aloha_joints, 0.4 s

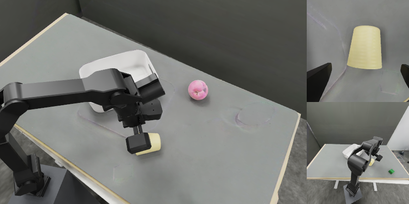R joints -57 98 81 -61 1 10, 195 -299 135, 10 -18 -98, -92 -40 -2, 86. Camera -120 -405 775, 55 11 -83, 19 -98 0
[-0.986, 1.710, 1.415, -1.068, 0.012, 0.178, 1.00]

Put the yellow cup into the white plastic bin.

[-0.991, 1.767, 1.428, -1.058, 0.024, 0.234, 1.00]
